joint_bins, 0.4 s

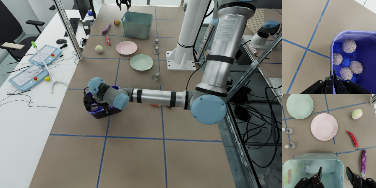R joints 63 -57 110 -119 128 -44, 558 -346 316, 0 -1 -100, 98 -19 0, 70. L joints -77 -100 -81 -112 -142 -49, 592 669 169, 6 -14 -99, 38 -91 15, 4. Camera 369 1119 988, 0 -58 -82, -100 -2 1

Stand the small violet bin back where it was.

128 128 128 128 128 128 204 128 127 129 127 128 128 0
